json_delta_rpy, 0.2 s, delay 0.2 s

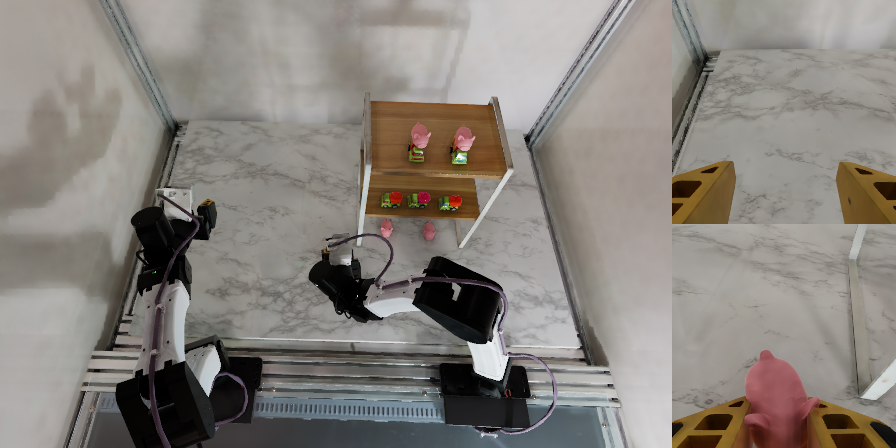R 304 44 52, 88 14 -46, 16 -99 1, 22. L 336 369 212, 93 -2 -36, -2 -100 0, 49. Camera -127 47 978, 48 0 -88, 3 -100 2

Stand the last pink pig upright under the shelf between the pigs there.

{"right": {"position": {"x": -18.7, "y": -39.0, "z": -6.9}, "rotation": {"roll": -0.1, "pitch": -0.3, "yaw": -2.1}, "grip": 0.20}, "left": {"grip": 0.54}}
